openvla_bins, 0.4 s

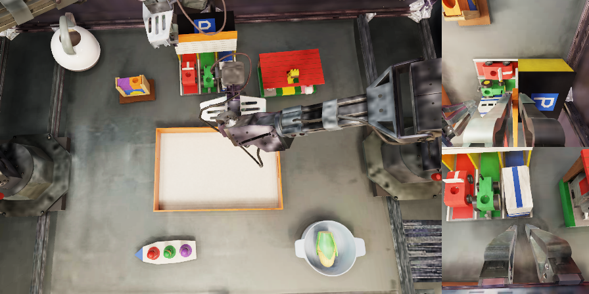R 26 -132 742, -3 -49 87, 100 -7 -1, 14. L -110 -264 680, 27 21 94, -6 -97 23, 8. Camera 725, -2 -22 -98

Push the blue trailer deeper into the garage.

128 128 128 128 128 128 51 127 129 128 128 128 128 0
